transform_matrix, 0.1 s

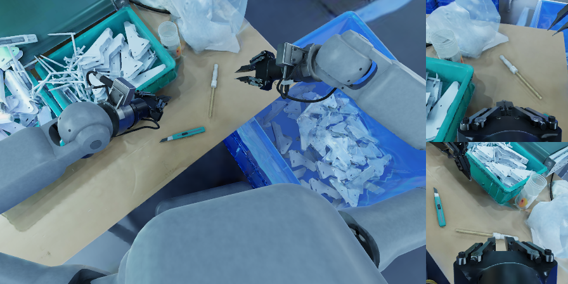R 441 -172 147, 40 53 -75, 91 -30 27, 15. L 437 19 105, 39 -54 -74, -78 -62 3, 0. Camera 109 -25 857, 23 -6 -97, -23 -97 0
right matrix: 0.076 0.915 0.396 0.441 0.793 -0.297 0.532 -0.172 0.604 0.274 -0.748 0.147; gripper: 0.015
left matrix: 0.480 -0.784 0.395 0.437 -0.569 -0.620 -0.540 0.019 0.668 0.034 -0.744 0.105; gripper: 0.000

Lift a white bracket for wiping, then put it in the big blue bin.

right matrix: 0.078 0.914 0.399 0.442 0.793 -0.299 0.530 -0.173 0.604 0.275 -0.748 0.147
left matrix: 0.522 -0.759 0.388 0.433 -0.545 -0.647 -0.533 0.011 0.656 0.067 -0.752 0.100; gripper: 0.015
